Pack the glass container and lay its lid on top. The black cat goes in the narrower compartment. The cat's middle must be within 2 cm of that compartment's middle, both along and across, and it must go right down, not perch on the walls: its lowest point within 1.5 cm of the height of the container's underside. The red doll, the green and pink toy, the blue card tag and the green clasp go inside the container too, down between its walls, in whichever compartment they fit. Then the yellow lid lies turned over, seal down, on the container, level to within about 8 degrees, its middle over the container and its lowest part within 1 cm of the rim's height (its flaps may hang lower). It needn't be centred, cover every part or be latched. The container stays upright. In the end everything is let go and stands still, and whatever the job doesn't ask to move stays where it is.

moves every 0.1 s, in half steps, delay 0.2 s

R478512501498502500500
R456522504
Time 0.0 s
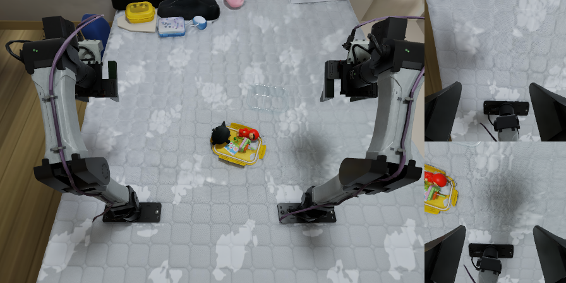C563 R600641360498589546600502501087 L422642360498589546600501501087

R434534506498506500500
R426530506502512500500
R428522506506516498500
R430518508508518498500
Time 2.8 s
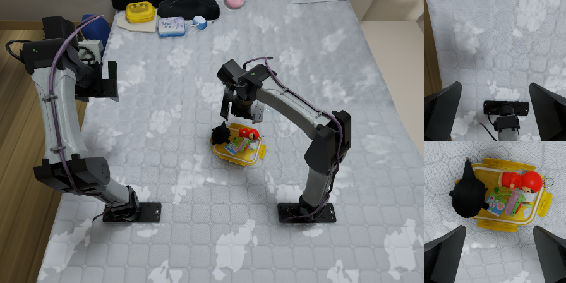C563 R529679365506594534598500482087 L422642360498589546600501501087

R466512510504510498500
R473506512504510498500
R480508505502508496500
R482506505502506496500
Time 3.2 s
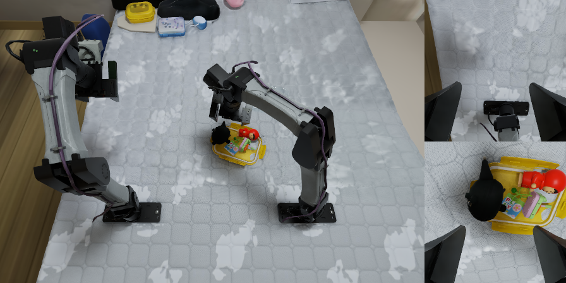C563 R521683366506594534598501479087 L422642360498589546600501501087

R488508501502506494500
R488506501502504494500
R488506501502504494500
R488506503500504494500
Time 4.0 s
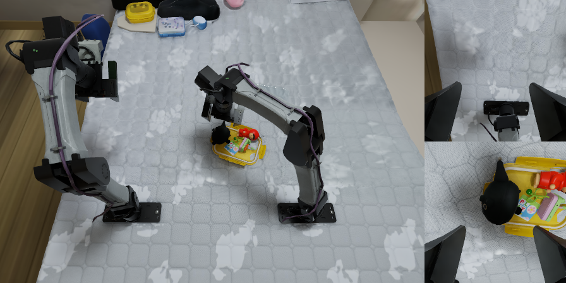C563 R515685368506594535597503477087 L422642360498589546600501501087

R508500494500502492500
R508500496500502492500
R510502493500502492500
R510502495498502492500
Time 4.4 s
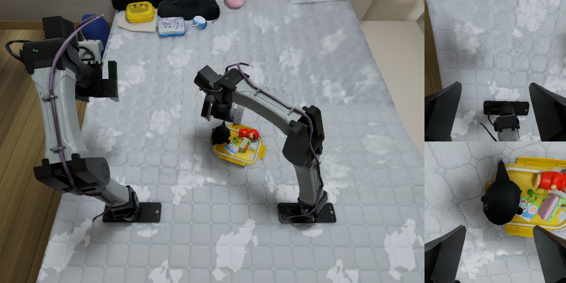C563 R514685368506593535597503476087 L422642360498589546600501501087

R510502495
R506502498
R504500498
hold
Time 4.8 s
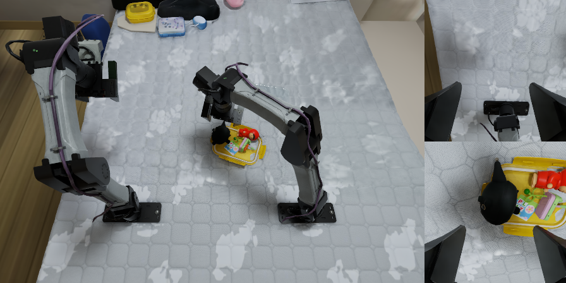C563 R515685367509593535597500475087 L422642360498589546600501501087

hold
hold
hold
R494520502502502504500
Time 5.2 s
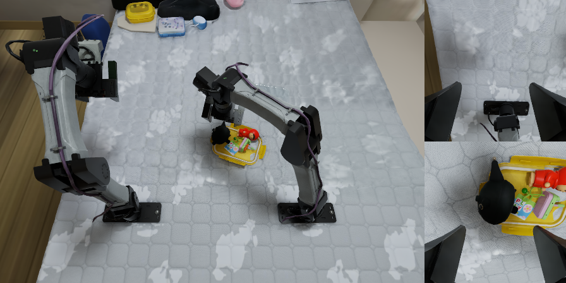C563 R516685367510593534597499475087 L422642360498589546600501501087

R490540505504504506500
R490568503504504504500
R486578505506504508500
R481570511509502510500
R479562515511502511500
R477548517511500511500
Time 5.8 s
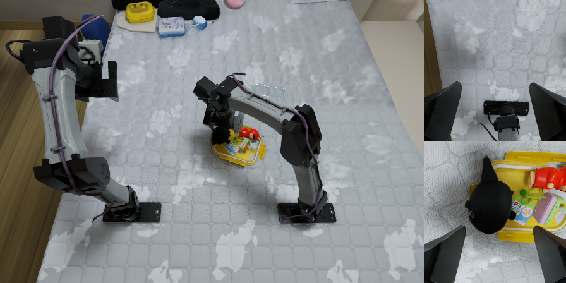C563 R517696365514594531596495474087 L422642360498589546600501501087

R481546515509500510500
R485538511506500508500
R490536509504500506500
R494530504
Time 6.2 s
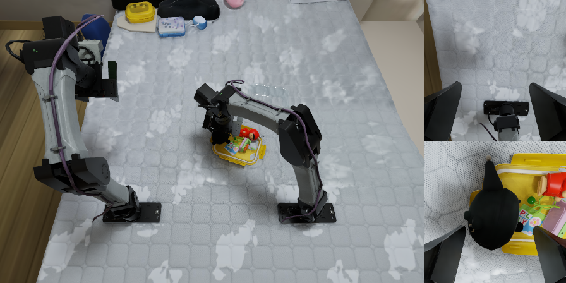C563 R516702366512594533596498473087 L422642360498589546600501501087

R496522502
R498518502
R496514502
R496512502502500502491
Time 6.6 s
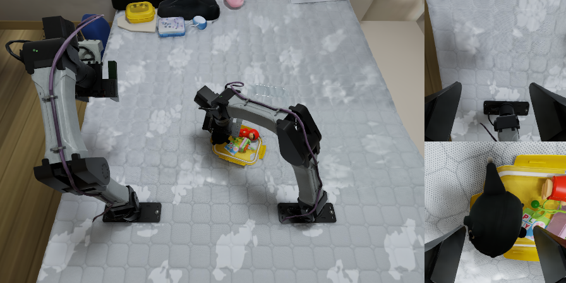C563 R516705366511594533596498473087 L422642360498589546600501501087

R496510502502500502491
R496510502502500502482
R496510502502500502482
R498508500500500502482
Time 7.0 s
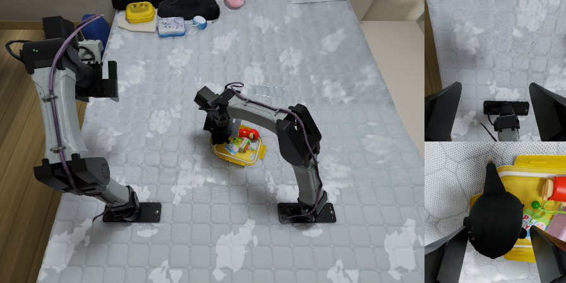C563 R516705366511594534596499473076 L422642360498589546600501501087

R498504500500500502482
R498502500500500500482
R498500500500500500482
R500500500500500500482
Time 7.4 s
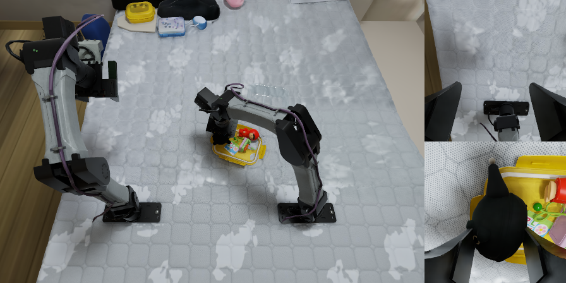C563 R516707366510593534596499473057 L422642360498589546600501501087

R500500500500500500491
R500500500500500500491
R500476500500500500491
R500452500
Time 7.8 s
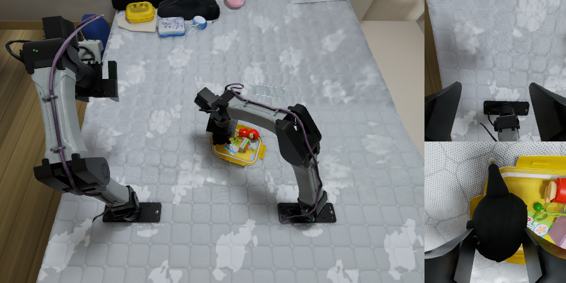C563 R516707366510593534596499473056 L422642360498589546600501501087

R500406502
R502366502
R527362517
R560378529496498494490
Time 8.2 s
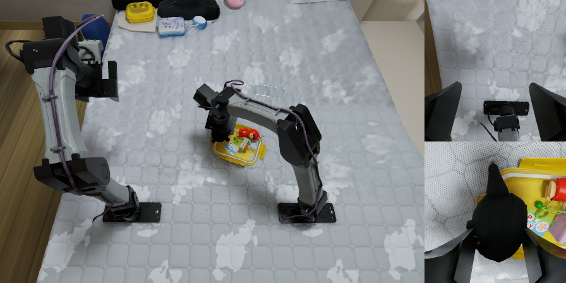C563 R514700368508593536596502473056 L422642360498589546600501501087

R584426537493496490490
R599462549491496488490
R593484551491494490490
R562484533494490494490
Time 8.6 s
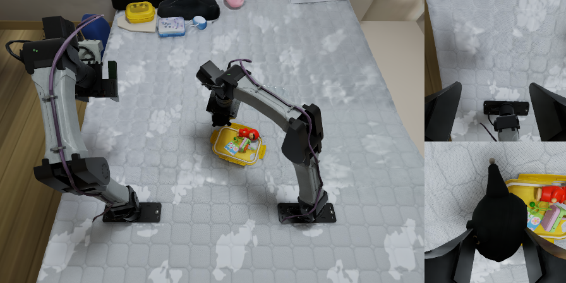C563 R517684376507592539596505472056 L422642360498589546600501501087

R552484537496488498490
R549484547496488502490
R558484563498490504490
R547484553498492504490
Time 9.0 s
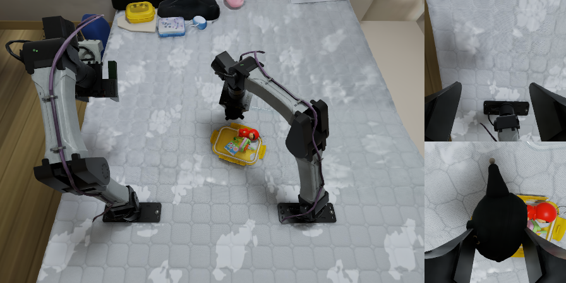C563 R528684382511592538596500472056 L422642360498589546600501501087

R545486552500490504490
R541484556502488506490
R546484568502488506490
R539484562504492508490
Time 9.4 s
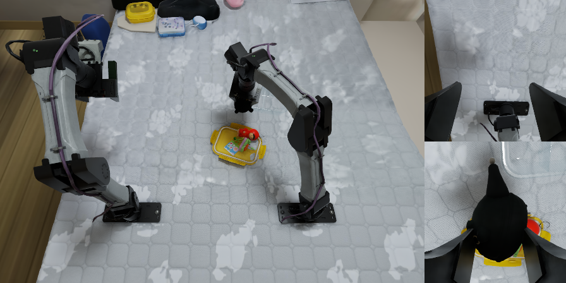C563 R538684390512592536596498472056 L422642360498589546600501501087

R542484564504492506490
R541484560504490506490
R542482564504488508490
R545486554502490506490
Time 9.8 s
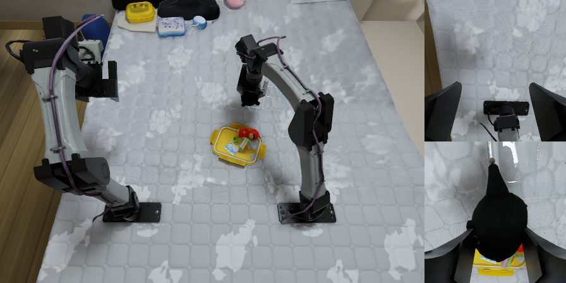C563 R545684400511592537596499473056 L422642360498589546600501501087

R538486544502490506490
R528486535500490504490
R522486527500490504490
R521486521498492504490
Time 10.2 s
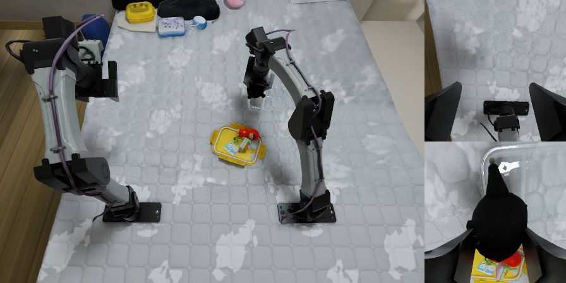C563 R551684408510591540597501474056 L422642360498589546600501501087

R523488511496494504490
R523488509496494504490
R522490507496494504490
R522490507496494504490
